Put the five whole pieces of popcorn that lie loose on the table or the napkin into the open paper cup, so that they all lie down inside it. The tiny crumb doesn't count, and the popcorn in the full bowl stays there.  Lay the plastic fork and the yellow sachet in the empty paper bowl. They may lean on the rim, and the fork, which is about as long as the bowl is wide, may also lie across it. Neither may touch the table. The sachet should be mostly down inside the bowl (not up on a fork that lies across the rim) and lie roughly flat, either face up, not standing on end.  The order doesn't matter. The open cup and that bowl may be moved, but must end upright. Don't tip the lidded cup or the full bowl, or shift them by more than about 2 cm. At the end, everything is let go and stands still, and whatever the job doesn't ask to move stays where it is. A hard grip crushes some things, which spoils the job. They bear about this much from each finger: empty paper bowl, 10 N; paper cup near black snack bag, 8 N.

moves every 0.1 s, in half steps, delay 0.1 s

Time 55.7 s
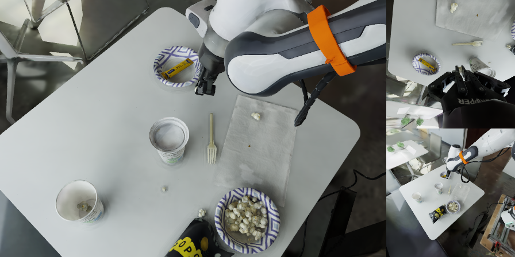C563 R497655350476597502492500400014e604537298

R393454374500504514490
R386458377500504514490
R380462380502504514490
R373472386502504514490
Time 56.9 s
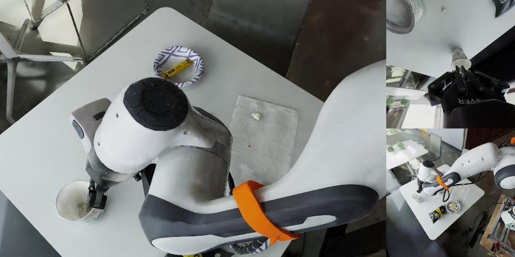C563 R446652293457590500493497400014e585556279

R424590495506504499490
R448576514506504499490
R461558519506504497490
R472524515506504497490
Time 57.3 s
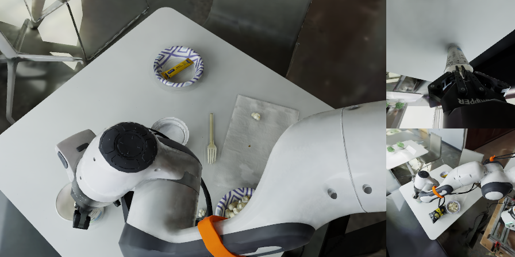C563 R437668289456590500493497400014e577574277

R480500512504504497490
R487488506504504497514
R495488505504502497512
R497488506505502495512
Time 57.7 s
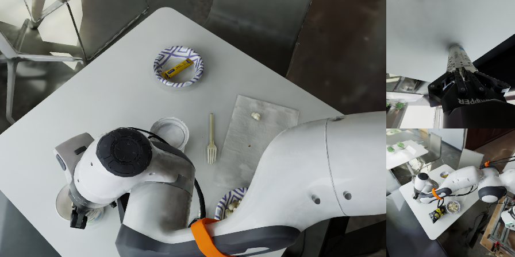C563 R434671290455589501492497400014e576580278

R499488506505502495511
R499488506503502494500
R500492504
hold
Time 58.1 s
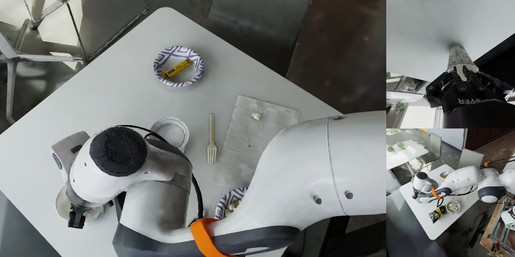C563 R434669291457590502492499400026e576581278

hold
R500504498
hold
hold
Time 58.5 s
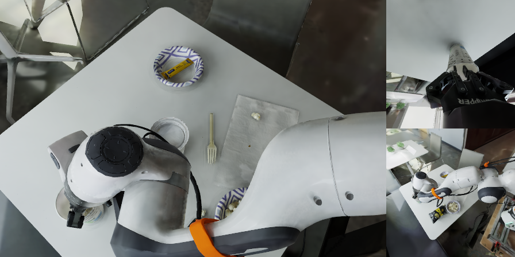C563 R434669291457590503492499400026e576581278

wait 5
R508472501
R514444500
R539408507
R569380513
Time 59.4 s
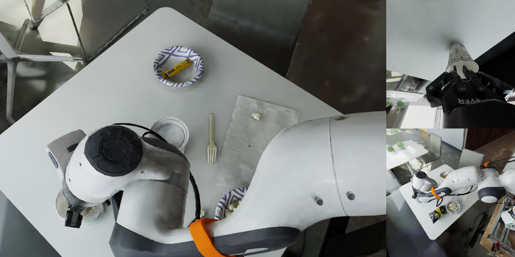C563 R433665291456590503491499400026e577577278

R611388530499518492500
R646404544496536483500
R665434551493554477500
R675458548492566471500
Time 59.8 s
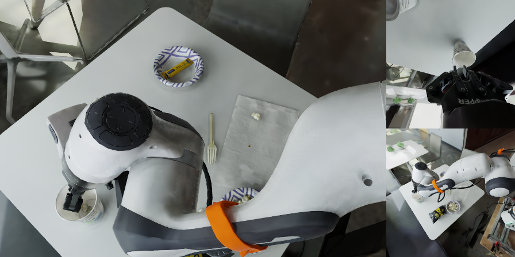C563 R441651297459591507481499402026e581563277

R674476546488572468505
R668482543486576470505
R660488546481576473500
R651488549479576475500
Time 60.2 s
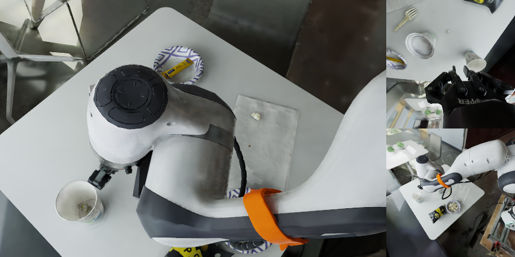C563 R461647306477596515447500415031e588549273

R646492554476576479500
R642494554472578480500
R640498560468578484500
R639502564465578488500
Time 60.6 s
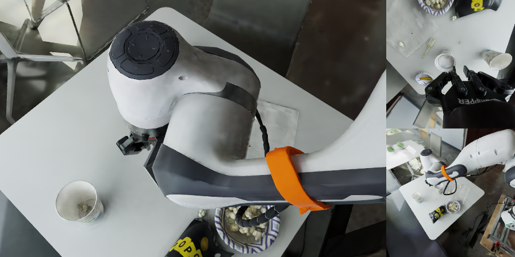C563 R482645319495599512415503447031e593542275

R637514581465574492505
R636524591466570496505
R622558586470556498505
R610588574474544501500
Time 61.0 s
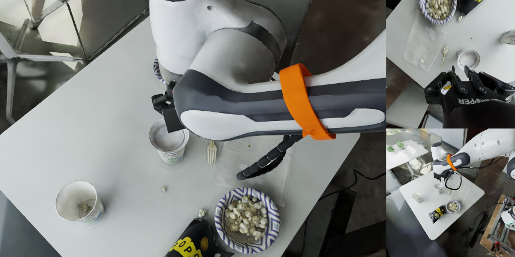C563 R500649337502600501402502480036e596540282

R581618542482526502500
R550640518487514504500
R521632496493504507500
R504618484495500509500
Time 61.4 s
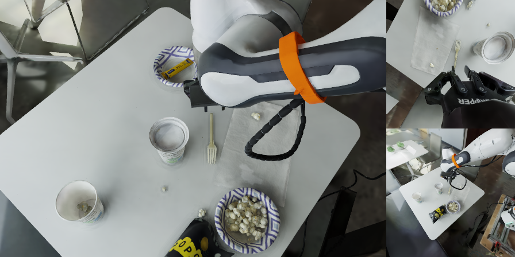C563 R511665345504600494400504492037e595542287

R496574483495498509500
R494538485495498509500
R493512489495498509500
R493500491495498509500
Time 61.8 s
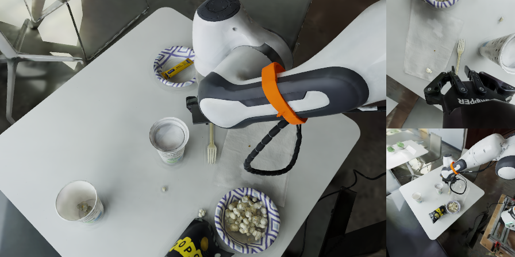C563 R512675344505600494400505492037e592547288

R493498491495498509500
R493498491495498509500
R497500492495498509500
R501498492495498505500
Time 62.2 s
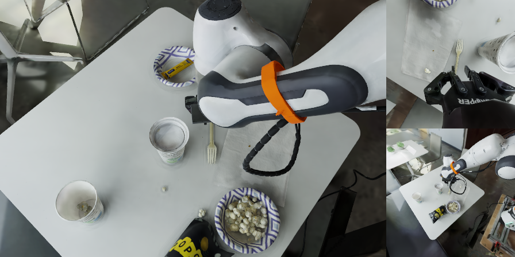C563 R510675344503600494400502492037e592547288

R507498491
R507496493
R507496493
R505498495
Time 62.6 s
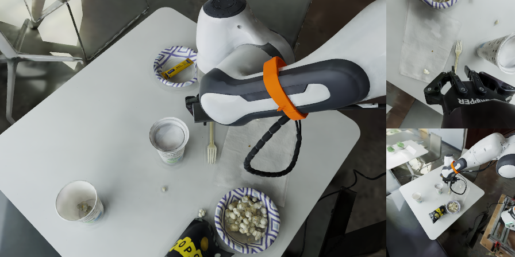C563 R510675343501600492400500491037e592546289

hold
hold
hold
hold
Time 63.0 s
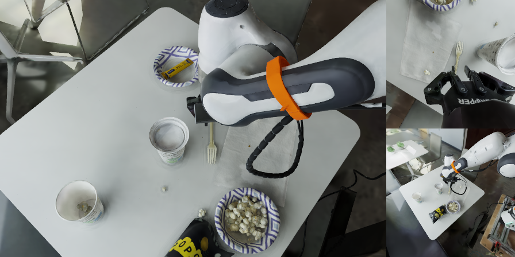C563 R511674343501600491400500491037e593546289

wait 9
R498520502
R498540500
R498562498
R497578494
R497580494
R495574495
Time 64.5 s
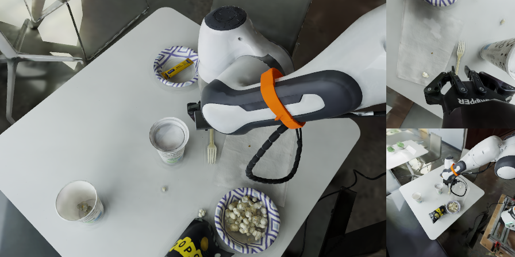C563 R512683342501600492400501491037e590549289

R492556499
R490540501
R487526504
R485520504
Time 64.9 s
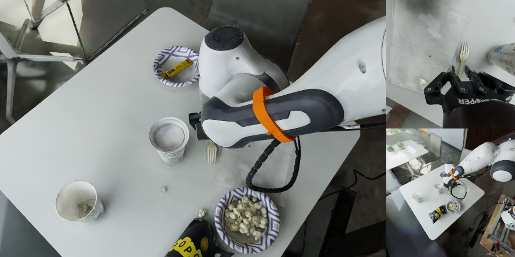C563 R513690341502600493400501491037e588553289

R485514504
R485510504
R485508504498500504462
R486508502498500504462
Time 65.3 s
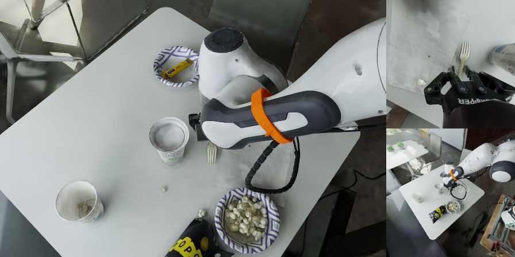C563 R512690341502600493400501491034e588553290

R488508503498500502466
R490508503498500502476
R492508503498500502485
R494508503498500502491
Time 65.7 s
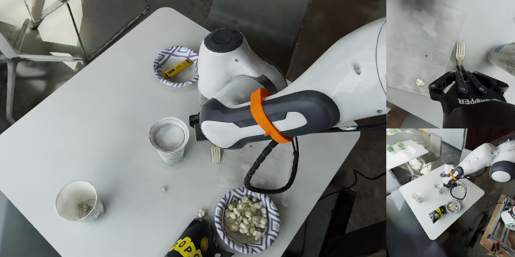C563 R511691341501600493400500491009e588554290

R496508501498500500491
R500508500498500500491
R500508498
R502508496
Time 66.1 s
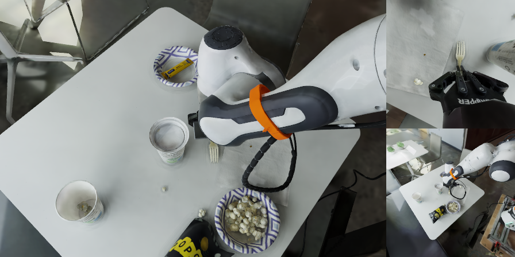C563 R510691342500600492400499491009e588554291

R502508496
R502508496
R502508496
R502506496
R502506496
R502506496
R502506496
R502506496
R502506496
R502506496
R502480498
R502452500
R493424527500510502491
R485396555499520508491
R474394596498534514491
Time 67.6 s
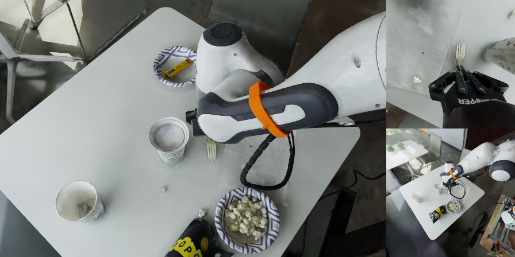C563 R507686345497600493400496493009e588553293

R466402625496544518491
R460424642498550520491
R453442651498552520491
R443462652500548520491
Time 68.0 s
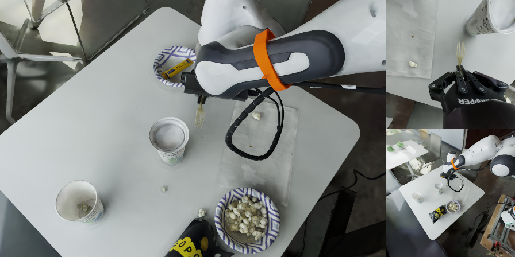C563 R502674366483598496402483514009e591554300

R435476651502546518491
R430490646500538514491
R424500642501532510491
R435522603499522506491
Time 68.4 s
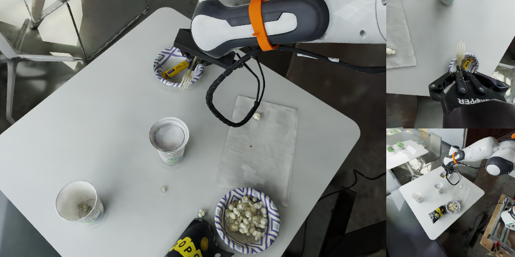C563 R495671387474596501408475531009e590562308

R447542570500516504491
R460550531500510500491
R469548508
R476524497
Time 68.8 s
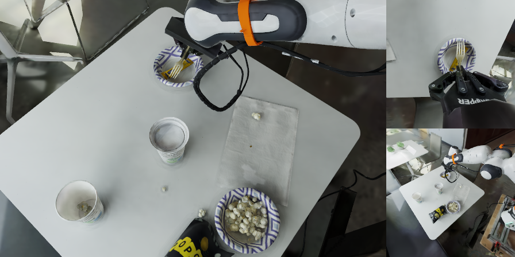C563 R490679399471596503411472537009e589577316

R480502496
R486486498498504500517
R490482497498504500517
R495484495498504500517
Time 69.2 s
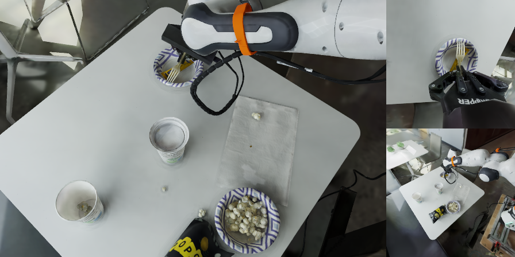C563 R488681399471596504412472537018e588582316

R495484495496502498508
R497486494
R499490496
R502496500
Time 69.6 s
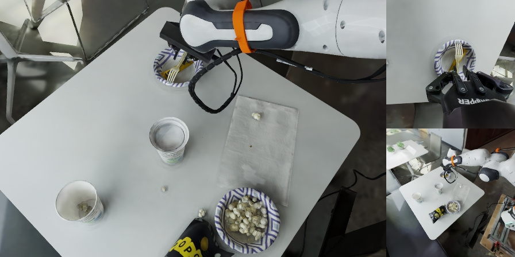C563 R487680398471596503412472538026e588582316

R504502500
R506504503
R506502503
R504502502
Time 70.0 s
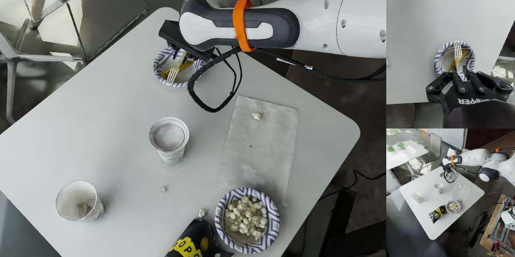C563 R487679398471596502412473539026e588582317

R504502502
R504500502
hold
hold
hold
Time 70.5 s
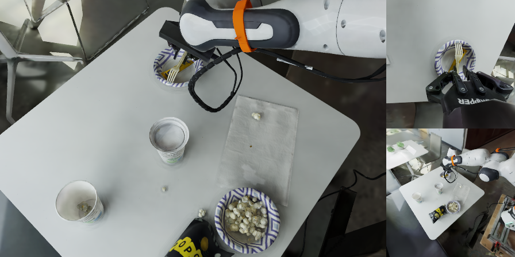C563 R488679398472596502412473538026e588582317

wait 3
R502474498
R506446497
R537432474500480496500
R569424448499460490500
R603440418498440484505
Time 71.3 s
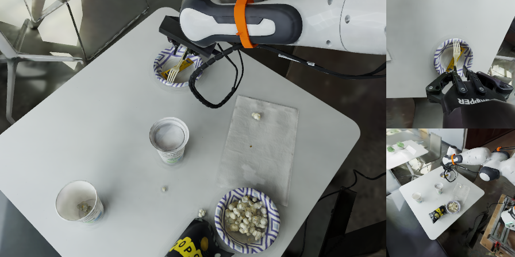C563 R489674399473596503409473532026e589576316

R626456397496428479505
R636472380498422480506
R639484370498418480500
R640490362500418480500
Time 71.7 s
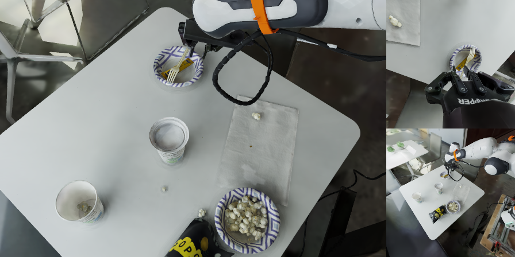C563 R502669392483598498402483504032e592563312

R640492362502416482500
R644494361506418487505
R650496359509420491505
R650502361509430493506
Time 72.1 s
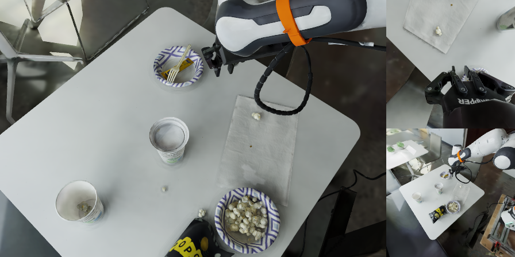C563 R520670377496600495406495466036e597548305

R646506363508440497500
R617510385506456501500
R592514409504468502500
R558506437501478504500
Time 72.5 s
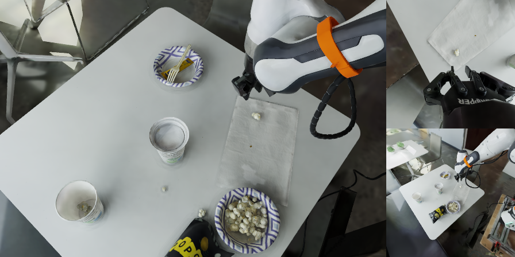C563 R540674361503600499418502442041e605536298

R533500460501484506500
R515492474501488508500
R509488479501490508500
R504488480501492508500
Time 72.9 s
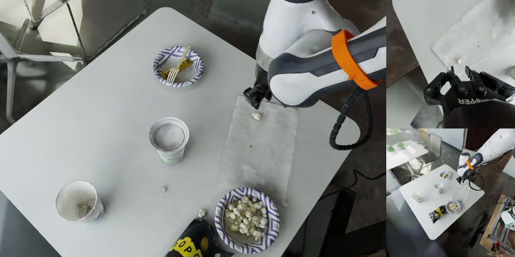C563 R543675359503600499420502440041e607534297

R504488480501492506500
R506490481501494506500
R508494487
R509498493
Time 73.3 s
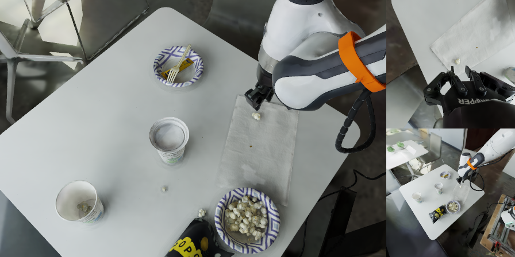C563 R543674357501600500422500437041e608532296

R506502499
R502504502
R498504504
R496504503
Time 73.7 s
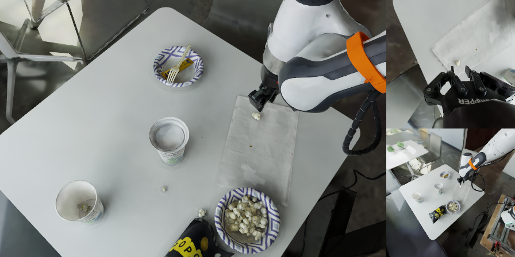C563 R545673356500600500422500437041e610531296

R494504501
R496504501
R496504503
R496504503
R496504503
R496504503
R496504503
R496504503
R496504503
R498504502
R498502502
hold
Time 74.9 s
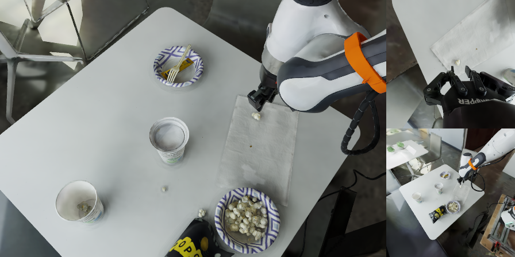C563 R544674356500600500423500437041e609531296

hold
hold
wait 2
R500518500
R498538500
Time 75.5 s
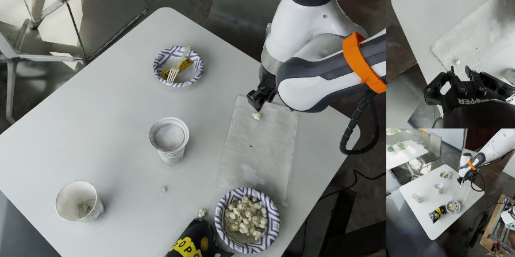C563 R544674356500600500422500437041e609532296

R498558500
R494574501
R494574503
R494570503
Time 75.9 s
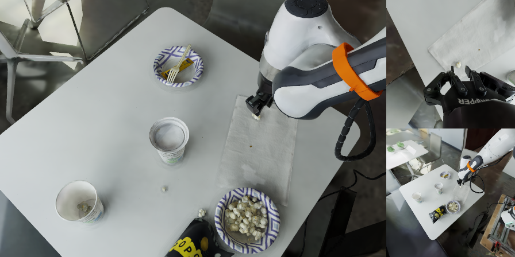C563 R544681356500600500421500438041e606535297

R493552505
R493536505
R493522505
R494512503
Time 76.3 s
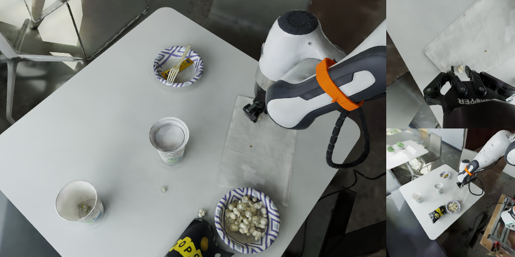C563 R544690356501600500421501439041e601540300

R494506501
R496502501
R496500501500496502460
R496500501500496502460
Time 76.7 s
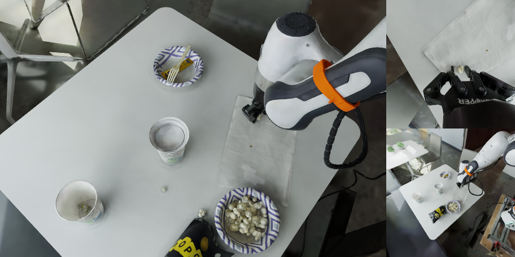C563 R544690356501600500421501438037e601541300

R498500500498496502462
R498500500498498502472
R500500500500498500482
R500500500500500500486
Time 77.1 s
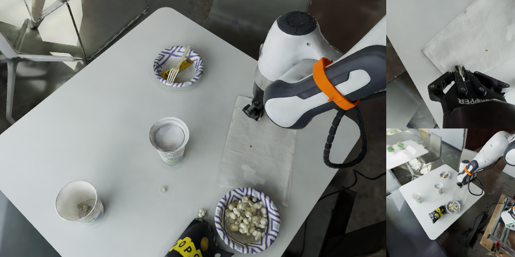C563 R543690356500600499422500437014e601541301

R500500498500500500486
R500500498500500500486
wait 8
R500472500
R500444500
R493398495504492502490
R488356486506486503490
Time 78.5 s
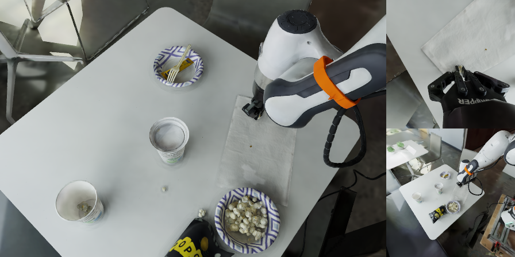C563 R541687357498600500422499437014e603538300

R465340459507476505490
R448338433509470505490
R428362411509466505490
R415388401511466505490
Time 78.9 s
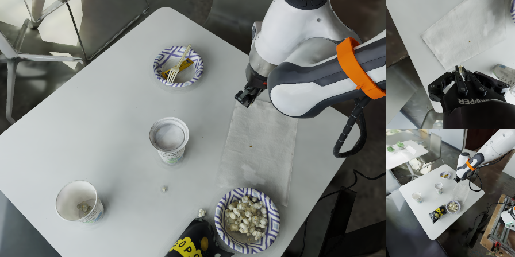C563 R531668354492600505430497429014e609532294

R404416397511466505490
R396436398511468507490
R383448405513468510490
R372456412513468512490
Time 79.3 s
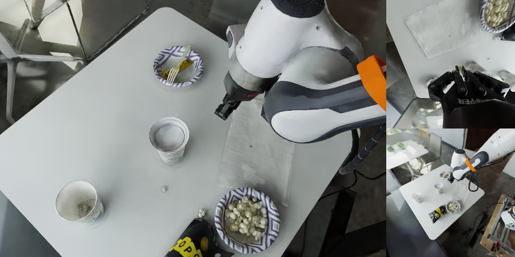C563 R514655338484598507445497416014e611528287

R363464417512468514490
R357474418512468514490
R351484421512466514490
R347492421512466514490
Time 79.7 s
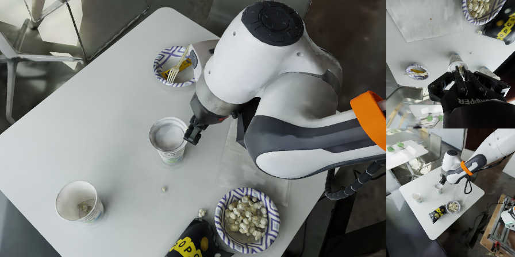C563 R495648322474596508460497409014e608529283

R342498422512468514490
R340500422510470513490
R336506421510472513490
R334512423510472513490
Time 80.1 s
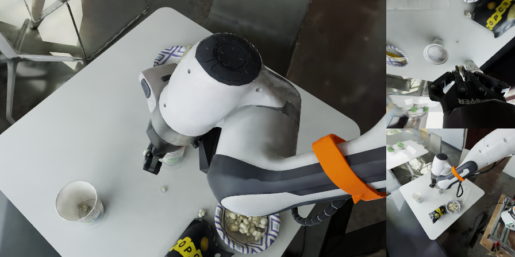C563 R471646306465593505476497403014e598538281

R332526425509476511490
R330538425509478509490
R346566441507482507490
R361590453508486503490
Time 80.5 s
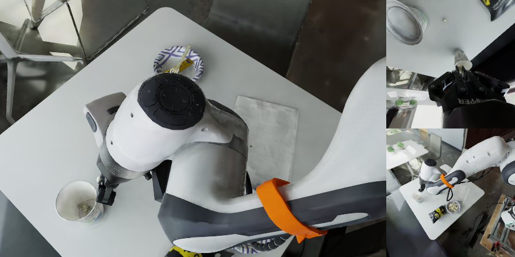C563 R449650293457590503487497401014e587553279

R396600477506490501490
R424602495506494499490
R449586504506496499490
R463568508506496497490
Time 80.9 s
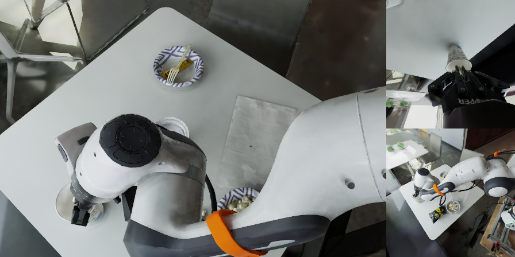C563 R438663290456590501490496401014e579569279

R473536505506496497490
R481514506506496497490
R487500504506496497514
R494496503507496495512
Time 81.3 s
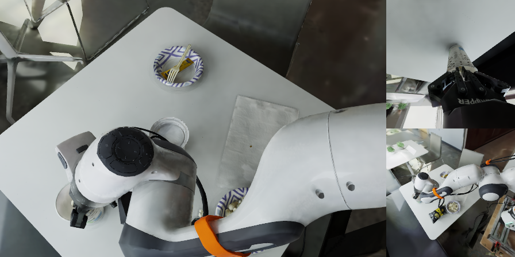C563 R435670290455589501490496401014e576579279

R498498502507496495512
R502500502507496495505
R502502502505498495500
hold
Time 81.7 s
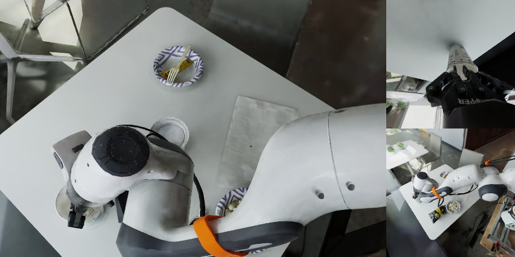C563 R434669291456590503492499400026e576580279

hold
hold
hold
hold
